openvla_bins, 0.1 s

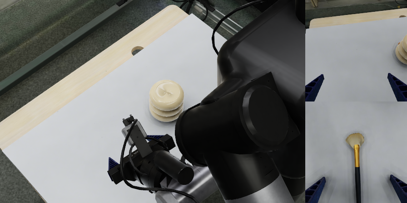R 254 -7 1410, -41 67 62, -52 -73 45, 102. L -58 115 1102, -46 -25 85, 82 -49 30, 103. Camera 1203, 0 -53 -85

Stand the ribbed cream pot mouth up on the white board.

128 127 127 128 128 128 254 128 128 128 128 128 128 255
